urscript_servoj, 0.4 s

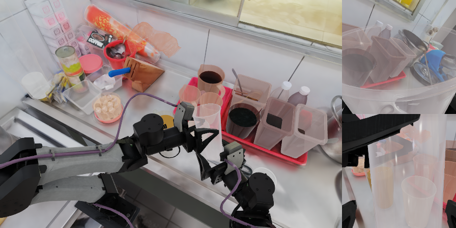R joints 24 68 12 52 -32 0, 262 -18 202, 56 82 -6, 82 -57 -4, 90. L joints -32 60 23 35 9 -29, 291 18 261, 75 -66 -4, -56 -67 49, 78. Camera -60 -49 767, 54 29 -79, 48 -88 0
servoj([0.4120, 1.1811, 0.2134, 0.9024, -0.5600, 0.0055]) # right
rq_move(0) # right
servoj([-0.5579, 1.0392, 0.4018, 0.6034, 0.1594, -0.5000]) # left
rq_move(34) # left

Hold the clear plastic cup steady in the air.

servoj([0.4458, 1.2405, 0.2711, 0.9570, -0.5085, 0.0034]) # right
servoj([-0.5579, 1.0392, 0.4018, 0.6011, 0.1593, -0.5000]) # left
rq_move(36) # left
